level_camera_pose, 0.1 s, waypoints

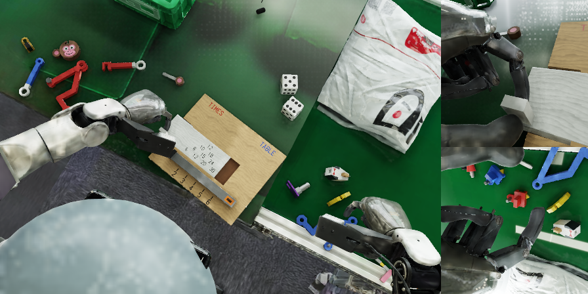R 276 1013 106, -27 95 -14, 7 17 98, 43, tips 95 93 104, 39 151 136, 15 103 70, -4 109 76, -20 104 68. L -144 1125 357, 26 93 -24, -64 -2 -76, 9, tips 90 -113 94, 40 -130 128, 15 -102 70, -3 -112 70, -17 -107 70. Camera 1157, 0 96 27, 100 0 0
R569753277473595486507517598043t500500500i500500500m500500500r500500500l500500500 L464781339526593476436498424009t500500500i500500500m500500500r500500500l500500500

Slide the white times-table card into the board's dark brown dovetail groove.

R569753277473595485507517598041 L465781338527593475435498424000
